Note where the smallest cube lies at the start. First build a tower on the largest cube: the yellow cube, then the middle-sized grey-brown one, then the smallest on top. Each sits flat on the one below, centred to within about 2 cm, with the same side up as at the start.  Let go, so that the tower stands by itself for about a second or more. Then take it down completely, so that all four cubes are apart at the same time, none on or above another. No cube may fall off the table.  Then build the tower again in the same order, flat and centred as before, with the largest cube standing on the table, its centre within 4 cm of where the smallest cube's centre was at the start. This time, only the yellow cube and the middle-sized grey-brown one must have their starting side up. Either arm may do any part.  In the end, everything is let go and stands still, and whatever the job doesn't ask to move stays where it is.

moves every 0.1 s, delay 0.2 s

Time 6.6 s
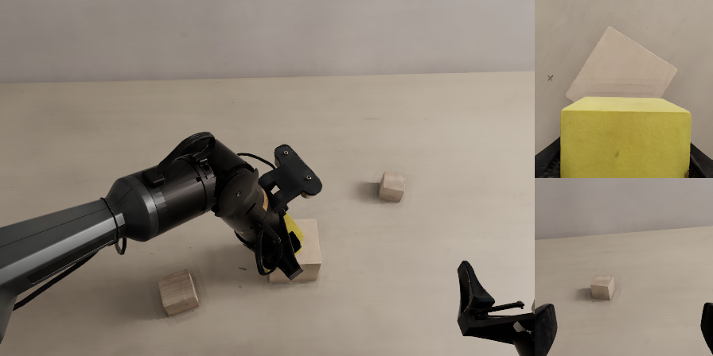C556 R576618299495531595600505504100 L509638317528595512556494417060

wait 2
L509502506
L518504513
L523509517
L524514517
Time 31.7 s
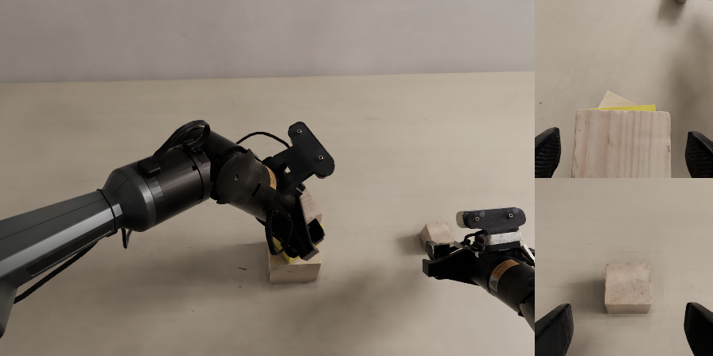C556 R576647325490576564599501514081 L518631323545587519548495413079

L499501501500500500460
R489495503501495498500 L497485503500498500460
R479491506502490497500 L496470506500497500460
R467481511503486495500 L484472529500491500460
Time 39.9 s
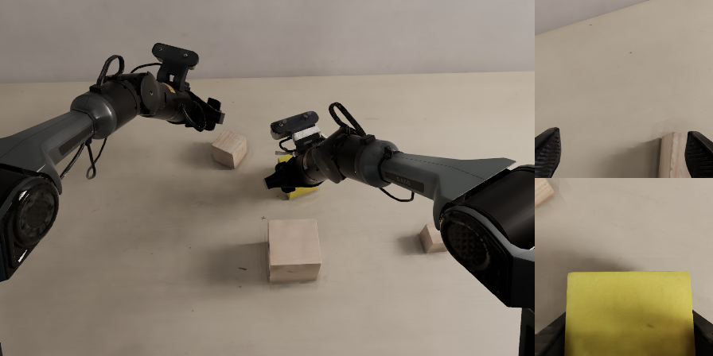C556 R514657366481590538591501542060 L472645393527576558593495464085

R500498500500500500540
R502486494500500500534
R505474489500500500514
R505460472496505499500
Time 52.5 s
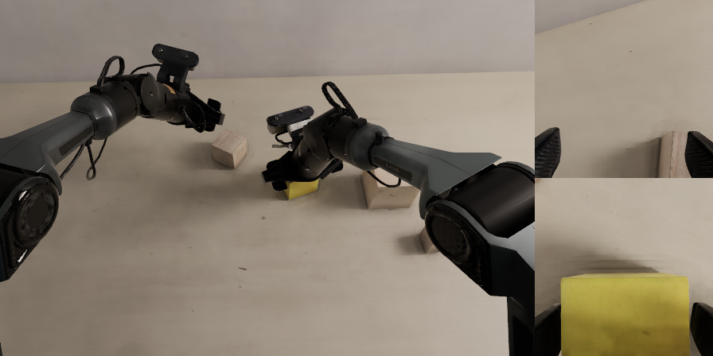C556 R514658367488596525592502539067 L472647391527577558593495464085

R501487499500501500460 L493502488515499502500
R503473498500501500460 L497500485518501500500
R518457493500503500460 L502498483517504498500
R517465493 L508496484512506494500
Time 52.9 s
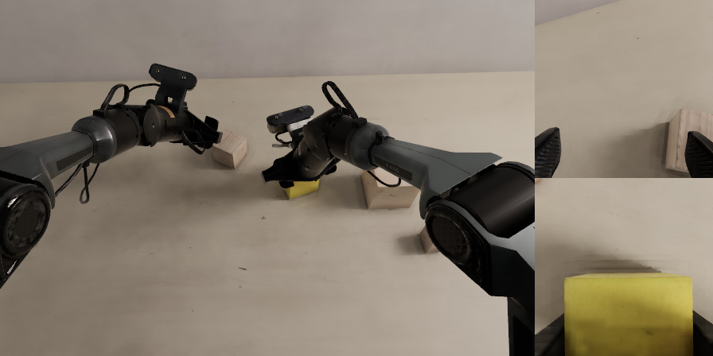C556 R514656367488596525592502539060 L469650386523570567594502466085

R528464489499505500490 L516496478510510491500
R542466481497507499490 L520496473507512490500
R555462474496508499490 L521497469506512491500
R563463472497509499490 L519498472504510492500
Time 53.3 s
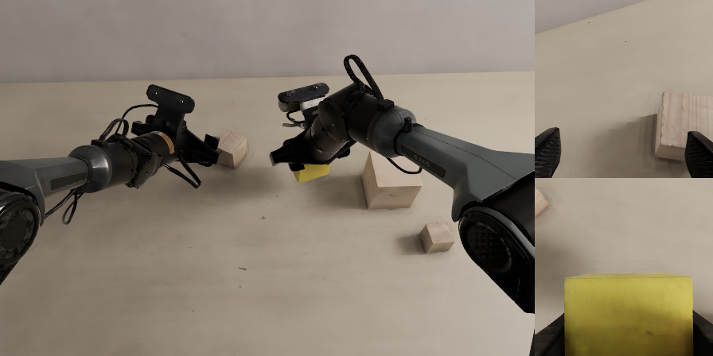C556 R521641365488595529594502534060 L472650380532561573591501460085

R566467471497509499490 L518498475503509494500
R567480470496508499490 L512497484502506496500
R567490469496507500490 L507496491502504498500
R556506473496505500490 L504495495
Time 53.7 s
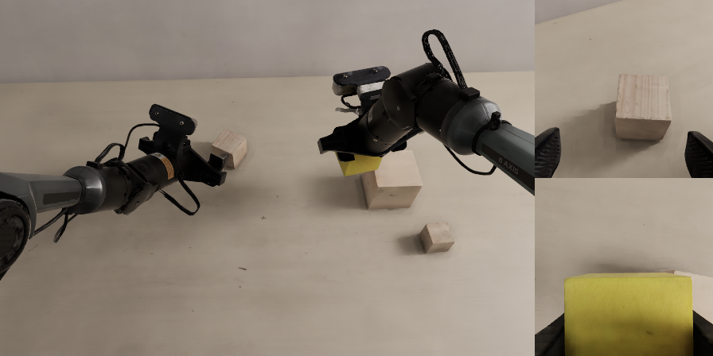C556 R543627359492595530597501523060 L478651372542557571588496452085

R545518477497503500490 L503495497
R524517486 L502496497
R510510493 L502496497
R501503497 L502497498
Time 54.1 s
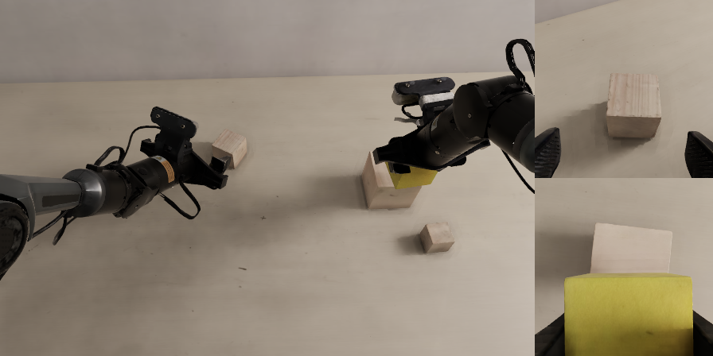C556 R560630352495596527598500518060 L478650371543556571587495451085

R498501497 L501498498
R499502497
R499503497
R499503497
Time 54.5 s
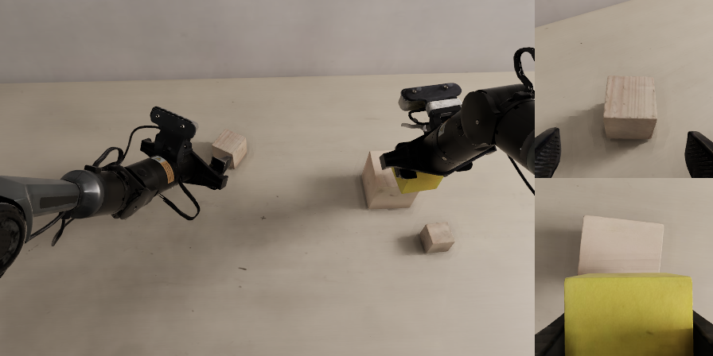C556 R560630352494596528598500518060 L478649371544555571587496450085

R499502498
hold
hold
hold
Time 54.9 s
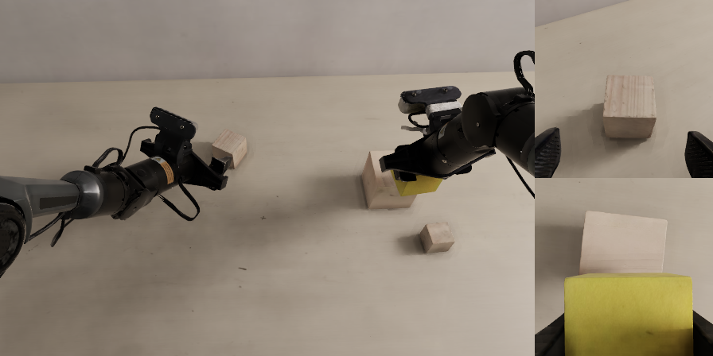C556 R560631351494596527598501519060 L478649371544555571587496450085

R497502512 L509510510
R495504524 L517519519500502500500
R493508533 L523529530
R492511536 L523534536
R494516524 L519531533
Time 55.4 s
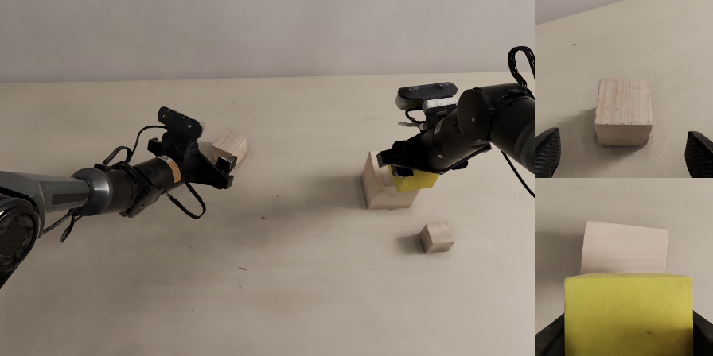C556 R559632357493596528598501519060 L483654375545555570585495448085

R495518514 L514526528
R497512506 L507517517
R498507504 L502510509
R498505501 L499506504
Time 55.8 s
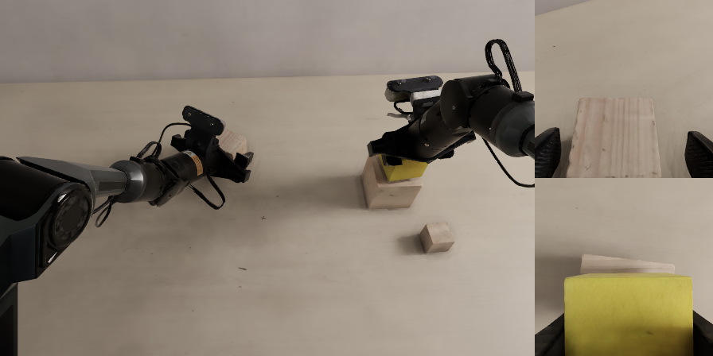C556 R558636362493596528598501519060 L488661383546555570585495447085

R498504500 L498505503
R498504500 L498505503
R498504500 L498505503
R499503500 L498505503
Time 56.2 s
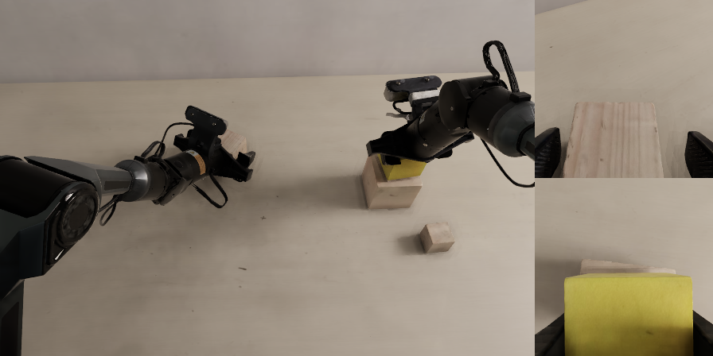C556 R558636363493596528598501519060 L489662384546555570585495447085

L499504502
L499502500
hold
hold
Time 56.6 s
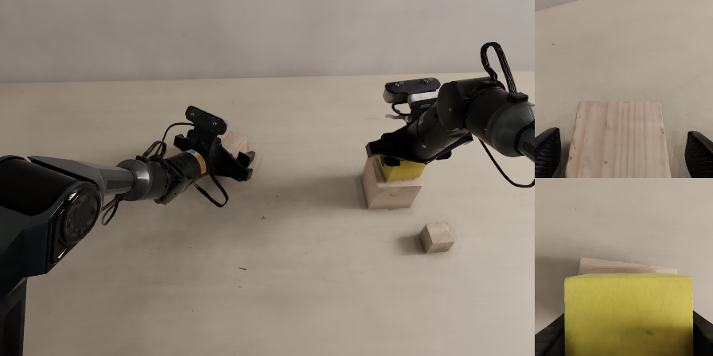C556 R558637363494596527598501519060 L488663384545555570585495448085

hold
R500499500500500500537 L500500500500500500460
R500498500500500500537 L500501500500500500460
R500488497500500500531 L500501500500500500460
R501477493500500500511 L500501500500500500460
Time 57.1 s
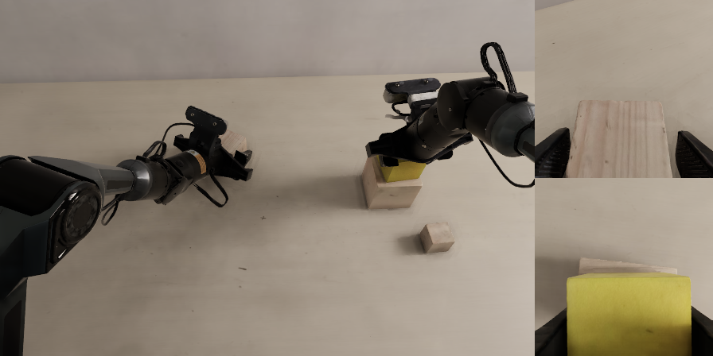C556 R558637363494596527598501518084 L488664384545555570585495448053

R509461490503502499500 L502485500501500500460
R516449489506504497500 L503470500501500501460
R536452488514508493500 L522454495502501501460
R553460487520511488500 L540441491504503501490
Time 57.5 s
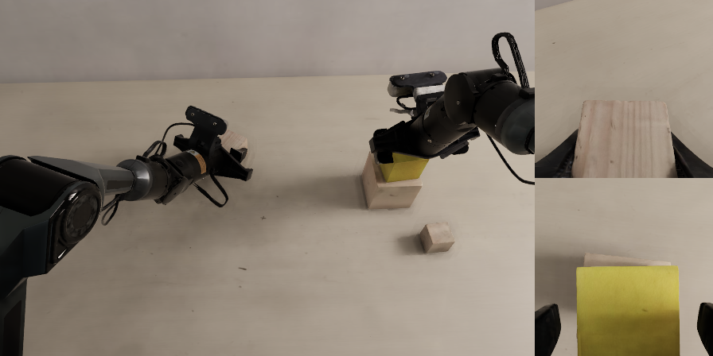C556 R559628361494595529599501517095 L488663384544557570586496449049

R563479481525510487500 L559439482505506501490
R564494477529508487500 L566441476504508500490
R545514469526501492500 L567448469503509499490
R526528464522494497500 L565452465501509498490
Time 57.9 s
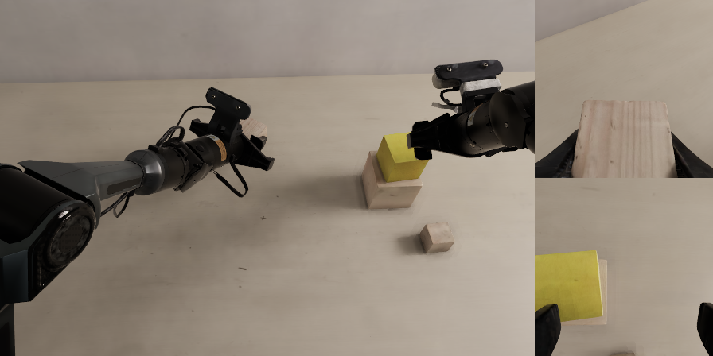C556 R576619353510585552599486504095 L504647379547556568583500444049

R504539461514490503500 L563455461500510498490
R491544459508489507500 L562456457499511498490
R483544460503491510500 L560456454499513498490
R481543460500493511500 L558457453499515497490
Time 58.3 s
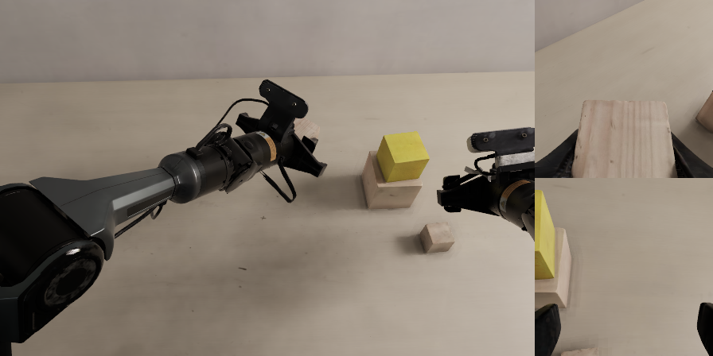C556 R581632339505575566599486508095 L526635366554557562576499435049

R484537466499495510500 L550461458500514497490
R486532470498497509500 L542465463500512497490
R492520482498498505500 L524474478501507497490
R496510490 L510481490501503498490
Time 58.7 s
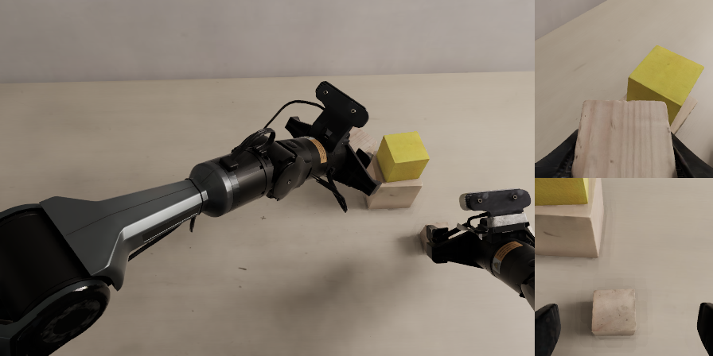C556 R577644327492576565599499513095 L545626351564558551564496424049

R500503497 L502486498
R500503497 L500487502
R500503497 L500486503502500497490
R500503497 L500486503502500497490
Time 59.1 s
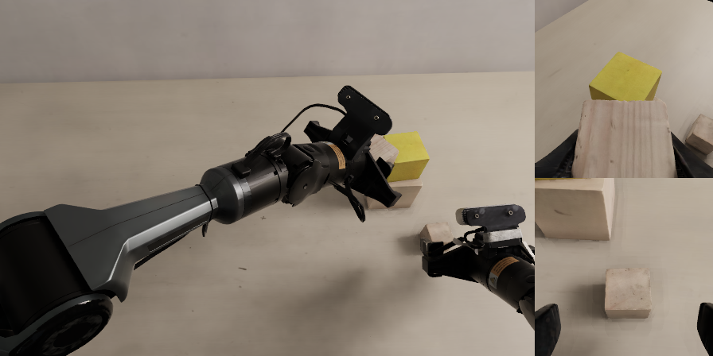C556 R576646325490576564599501514095 L548625347566558548562495421049

R501503497 L500488502502500498490
R501502498 L499490503
L499494503
L499498502
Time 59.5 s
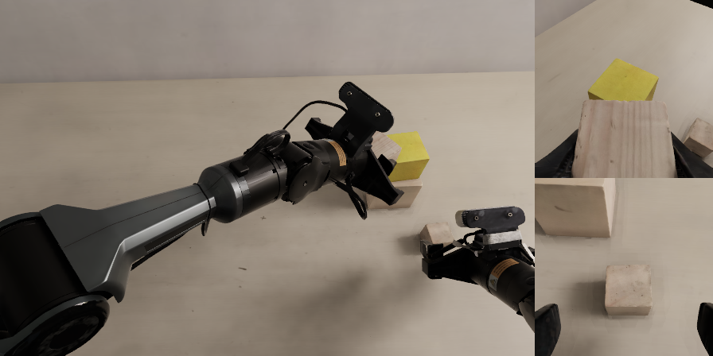C556 R576647325490576564599501514095 L548622347567556548561495421049

hold
hold
hold
R500503503500500500482 L512500509
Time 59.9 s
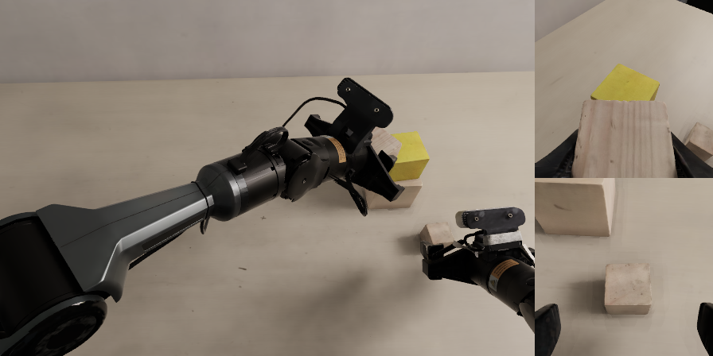C556 R576647325490576564599500514095 L548621347567556549562495421049

R500507506500500500482 L524500518
R500514513500501500490 L537502527
R499519518 L542509531
R499521523 L538518527498500503490
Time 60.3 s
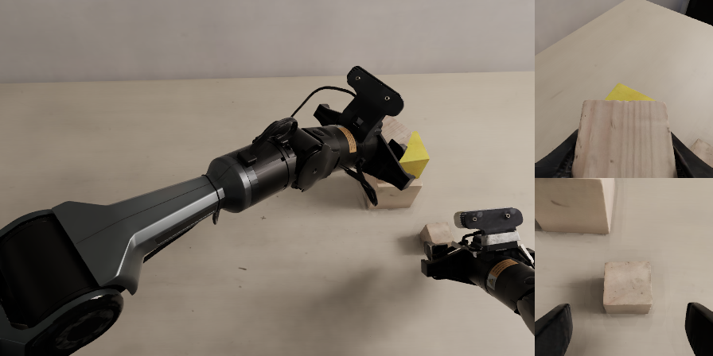C556 R576650326491577563599501514078 L555617353568553550562495421049

R498519527503500500500 L531524521497500503490
R497515525504500500500 L519531511497500503490
R497511522504500499500 L510534503498500503490
R498505516503499499500 L504528499498501502490
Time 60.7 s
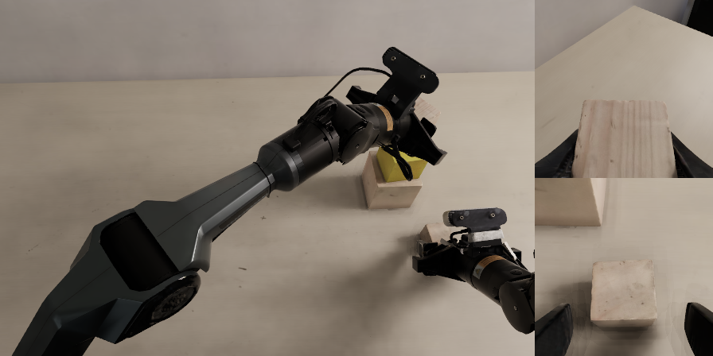C556 R576659331491578562599502512078 L566621362568553550562495422049

R498500511 L503518499
R498497508 L502512499
R498496506 L503510497
R498496506 L503510497
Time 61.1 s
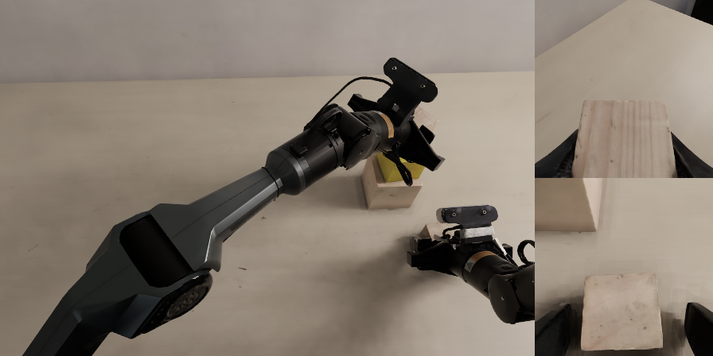C556 R576661333492577563599501512078 L566625363567555550562495422049

R498496506 L503511497
R498497505 L502510497
R498498503 L501508498
R498499502 L501505499
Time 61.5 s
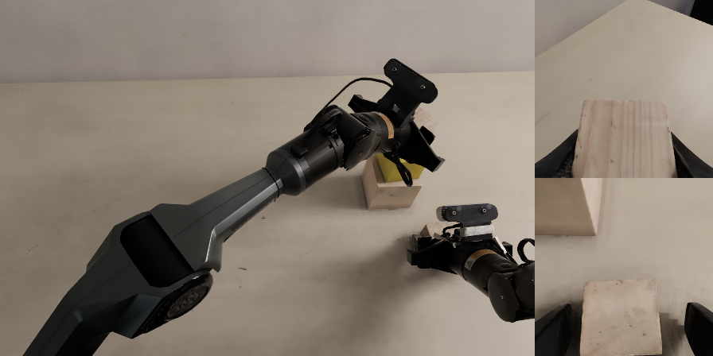C556 R576660334492577564599501512078 L566627362567555550562495422049

hold
hold
L500498500
L500497500
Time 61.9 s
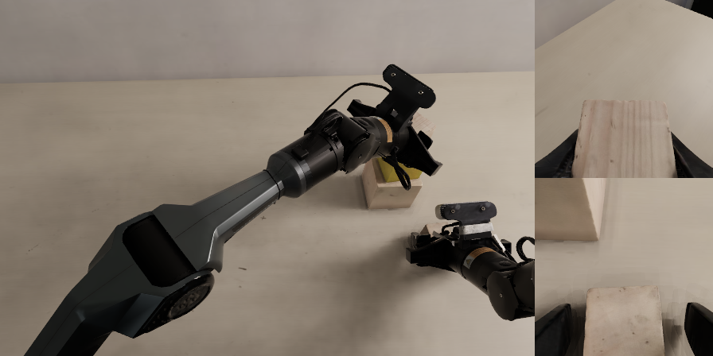C556 R576660335491576564599501513078 L566628362567556549562495422049

L500497500
L500498500
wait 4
R500500500500500500460 L500498500500500500537
R500500500500500500460 L499497499500500500537
R500501500500500500460 L492491494500500500531
R500501500500500500460 L486484488500500500512
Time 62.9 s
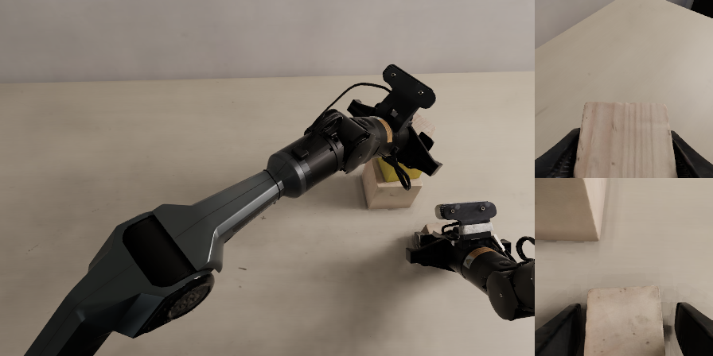C556 R575660335491576564599501513045 L566628362567556549562495422074

R503486502500501499461 L471477483499498502500
R505472504500501498461 L459473480498497503500
R512452511501503495461 L444485490495493507500
R517440517501505493490 L435499501492490509500
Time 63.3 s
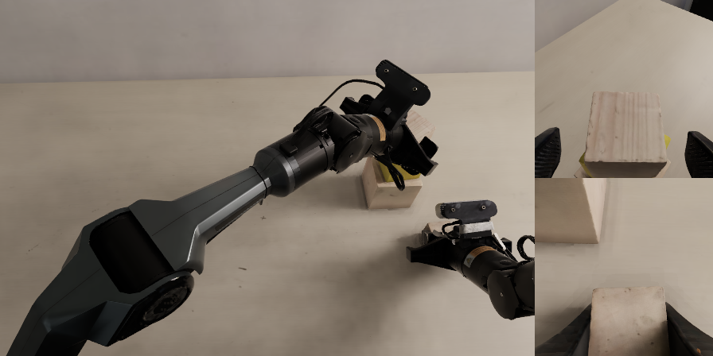C556 R576656336492576565599499513040 L559621357566557549563494422085

R515430519500506493490 L428513514490488511500
R511425517500507495490 L426523518489488513500
R498424512499505499490 L436523515490491511500
R487424508498504502490 L446519510492494509500
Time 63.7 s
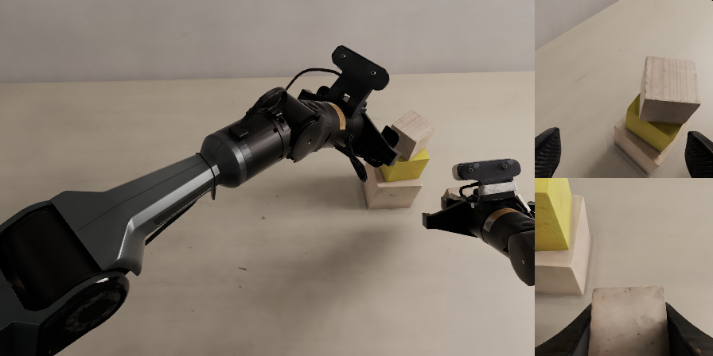C556 R580635343501574567599490509040 L539620360556565551571494430085

R471430505497499506490 L467513504495497506500
R460436503496495509490 L483509499497499504500
R456459503496493509490 L492507497497500503500
R455479503496491508490 L496506496498500502500
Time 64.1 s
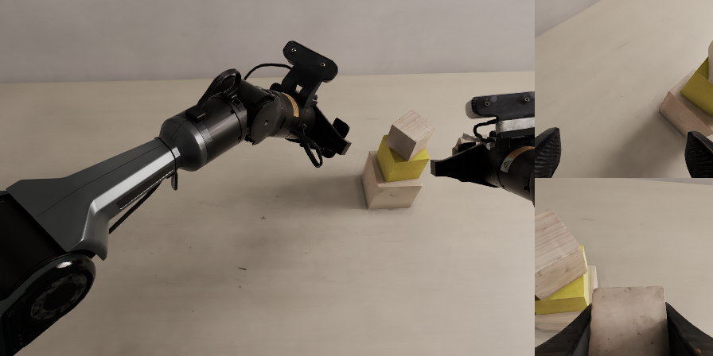C556 R573611348499575567599493509040 L526623364549570551576495435085

R471494501497494505490 L496506496498500502500
R486501499497497503490 L496506496498500502500
R496502498 L497505497
R499500498 L498504498
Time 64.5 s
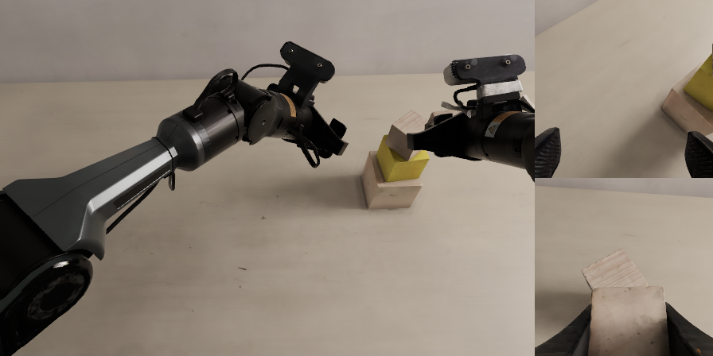C556 R562605349489576564598500517040 L525624363549571551576495435085

L499502499
hold
hold
hold
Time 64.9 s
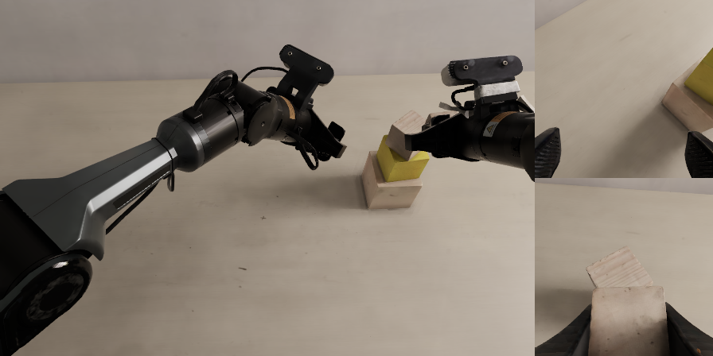C556 R562605349488576564598500518040 L525625363548572550576495435085

hold
hold
R497501513
R493502526
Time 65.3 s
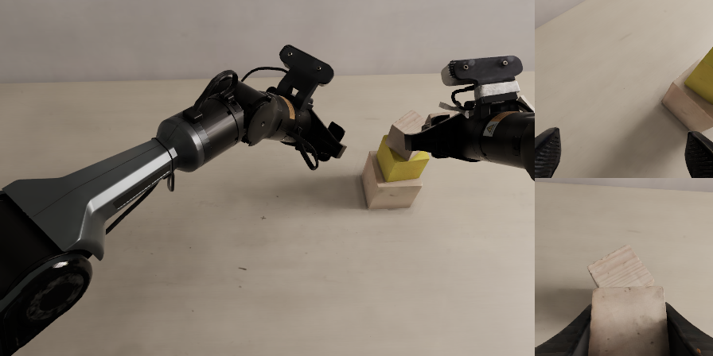C556 R562605349488577563598501518040 L525625363548572550576495435085

R491507537
R490511540
R492515529
R495517517
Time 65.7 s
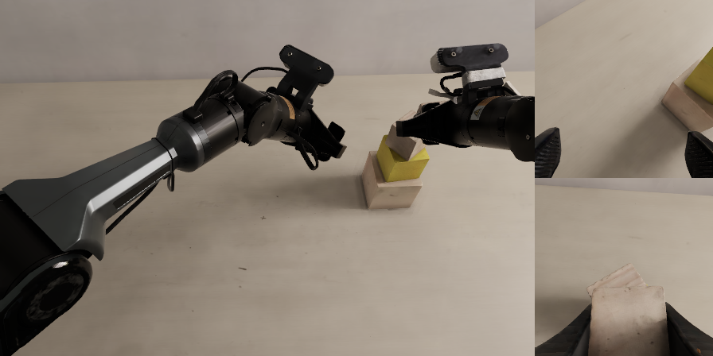C556 R559608358488578562598501518040 L525625363548572550576495435085

R498511508
R500507503
R500505500
R500504500
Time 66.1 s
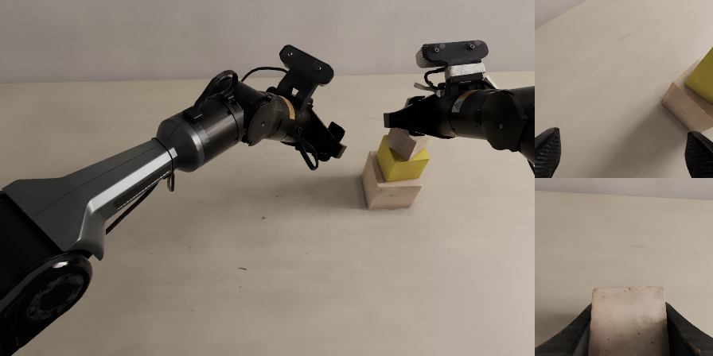C556 R558611363487577563598502517040 L525625363548572550576495435085

R500504500
R500504500
R500504500
R500503499
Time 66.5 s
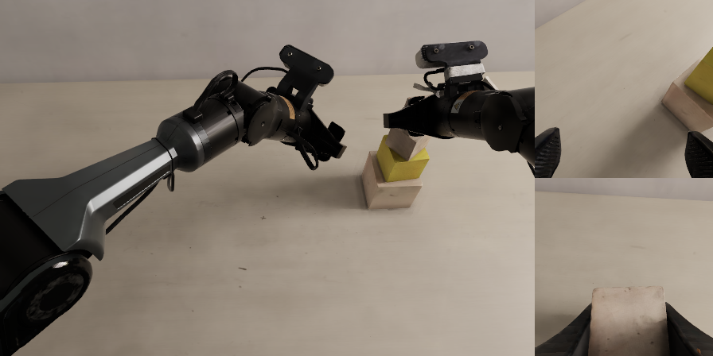C556 R558611363488576563598501517040 L525625363548572550576495435085

hold
hold
hold
hold
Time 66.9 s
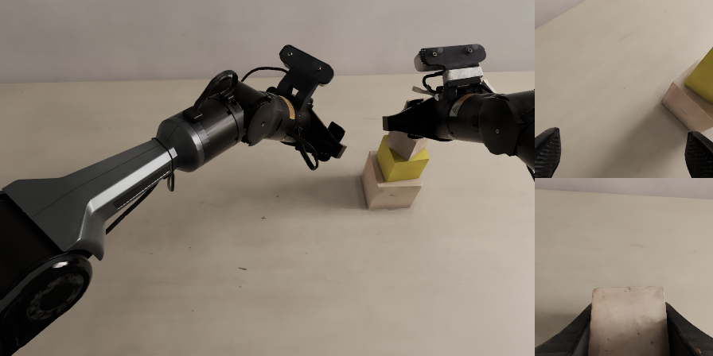C556 R558612363488577563598501517040 L525625363548572550576495435085

R500498500501500500539
R500498499501500500539
R502486489500500500533
R503474480500500500514
R511479457500501500500
